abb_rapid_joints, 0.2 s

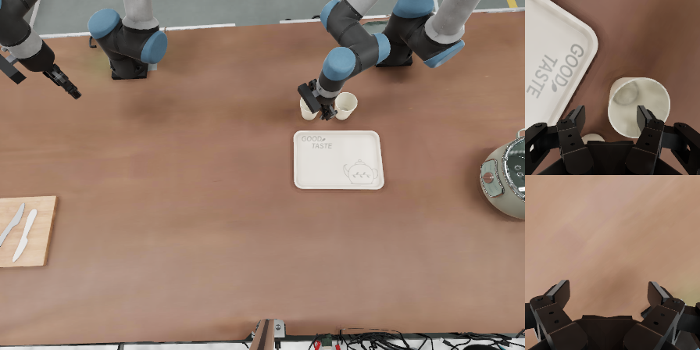R joints -204 -117 115 -89 -91 18, 330 -531 326, 2 -2 -100, -67 -75 0, 85. L joints -241 -84 127 -133 -98 0, 294 202 93, -12 -6 -99, -87 -47 14, 60. Camera 864 36 1053, -33 -3 -94, 2 100 -4
T_ROB_R: MoveAbsJ [-203.9,-117.1,114.8,-88.9,-90.6,17.8], vmax, fine, tool0;
T_ROB_R: g_MoveTo 84.9;
T_ROB_L: MoveAbsJ [-240.9,-84.5,127.3,-132.5,-97.9,0.3], vmax, fine, tool0;
T_ROB_L: g_MoveTo 59.8;

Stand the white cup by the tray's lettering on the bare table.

T_ROB_L: MoveAbsJ [-240.4,-86.9,125.5,-128.2,-98.0,0.7], vmax, fine, tool0;
T_ROB_L: g_MoveTo 84.6;
